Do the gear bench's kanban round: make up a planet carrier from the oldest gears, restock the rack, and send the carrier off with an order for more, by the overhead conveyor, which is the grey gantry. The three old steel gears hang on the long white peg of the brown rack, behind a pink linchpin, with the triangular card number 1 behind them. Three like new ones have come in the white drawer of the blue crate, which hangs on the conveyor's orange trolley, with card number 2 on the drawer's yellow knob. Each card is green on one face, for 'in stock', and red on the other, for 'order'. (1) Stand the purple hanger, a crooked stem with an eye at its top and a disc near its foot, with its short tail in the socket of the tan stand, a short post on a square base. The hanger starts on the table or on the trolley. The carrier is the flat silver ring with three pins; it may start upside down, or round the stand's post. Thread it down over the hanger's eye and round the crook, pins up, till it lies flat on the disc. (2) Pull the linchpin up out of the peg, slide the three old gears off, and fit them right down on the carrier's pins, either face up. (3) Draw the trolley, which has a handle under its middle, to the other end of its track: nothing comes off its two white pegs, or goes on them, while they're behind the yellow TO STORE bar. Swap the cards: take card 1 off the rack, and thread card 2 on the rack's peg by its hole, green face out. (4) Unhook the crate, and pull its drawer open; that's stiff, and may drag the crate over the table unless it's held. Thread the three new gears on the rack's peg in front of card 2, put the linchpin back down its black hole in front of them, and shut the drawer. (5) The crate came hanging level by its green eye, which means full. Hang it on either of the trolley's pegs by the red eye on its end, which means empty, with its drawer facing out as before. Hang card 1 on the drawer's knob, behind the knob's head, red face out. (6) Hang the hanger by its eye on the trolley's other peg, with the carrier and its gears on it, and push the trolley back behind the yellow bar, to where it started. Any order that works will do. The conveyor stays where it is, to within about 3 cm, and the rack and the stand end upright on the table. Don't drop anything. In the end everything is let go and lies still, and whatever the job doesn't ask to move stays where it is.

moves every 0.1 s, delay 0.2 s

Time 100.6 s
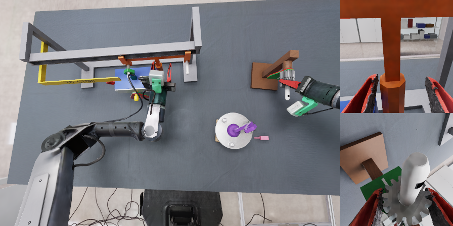C581 R592638296459574553418444513042 L484630313511506599599503488051

R499500500500500500484
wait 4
R499499489
R497498469
R497498462
R500499475
R503499491
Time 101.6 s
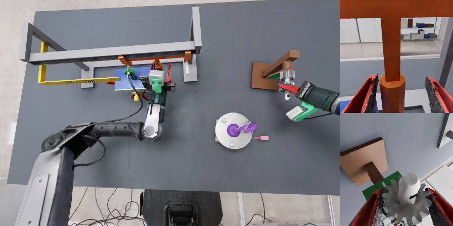C581 R591637288459574553418445513042 L484630313511506599599503488051

R502499498
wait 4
R500500489
R497499468
R497499461
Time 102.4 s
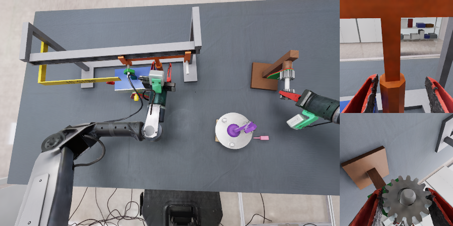C581 R590637285459574554418445513042 L484630313511506599599503488051

R500499476
R502500493
hold
R499499501
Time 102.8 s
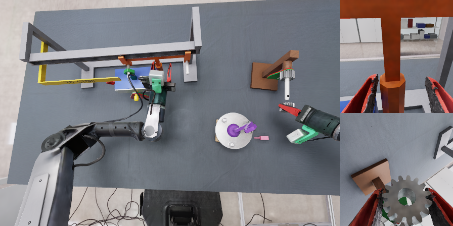C581 R590638274459575553418445514042 L484630313511506599599503488051

R499498501
R498498502
R499498502
R499498501
R498499501
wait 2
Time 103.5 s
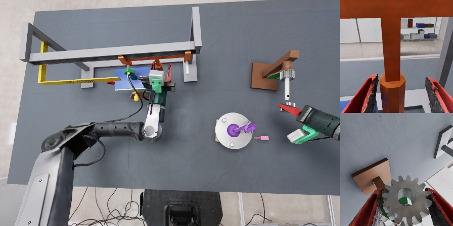C581 R590638275459574553418445514042 L484630313511506599599503488051

R495499499498500501490
R484499495492499503490
R470498488485496504490
R459494484482492505490
R458490483484491505490
R469490488490492503490
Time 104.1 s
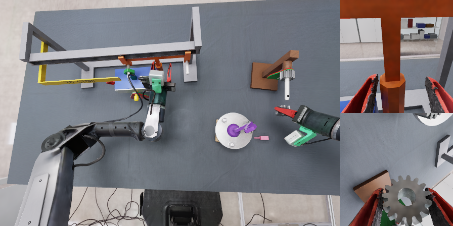C581 R582638270454581537420444523042 L484630313511506599599503488051

R484494495496495501490
R494497499
R498499499
R498500498
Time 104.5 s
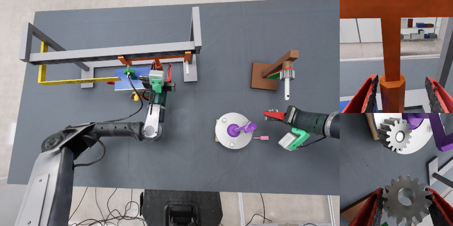C581 R574635267450582527420444523042 L484630313511506599599503488051

R498501498
R498501498
hold
R499502500498501500490
R498505503492503501490
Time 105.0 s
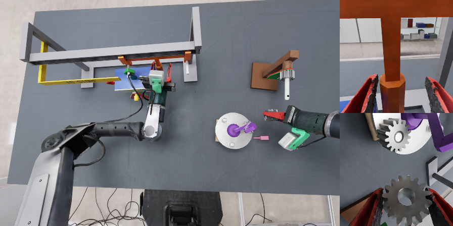C581 R574635267450582527420444523042 L484630313511506599599503488051

R496508507484507503490
R491507513478510504490
R483504514473510504490
R474499513470509505490
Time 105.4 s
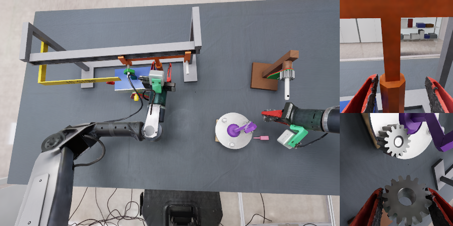C581 R574638268449585514425448541042 L484630313511506599599503488051

R466491513468508506490
R460483511468507507490
R457476510469505507490
R457472508472503507490
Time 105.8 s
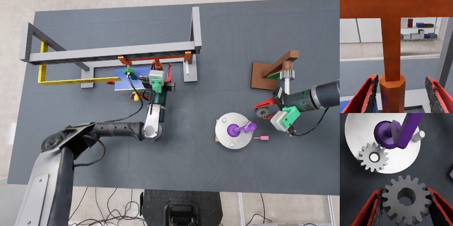C581 R565635271442580484438469572042 L484630313511506599599503488051

R461472507477501506490
R468476504483500505490
R479484502489500503490
R490492501495499501490
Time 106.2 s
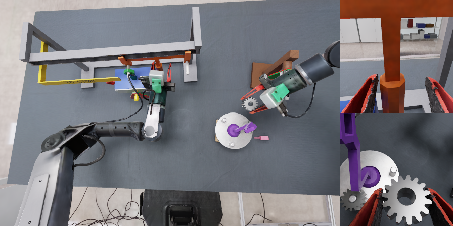C581 R551625274434565463443489582042 L484630313511506599599503488051

R497497500
hold
hold
hold
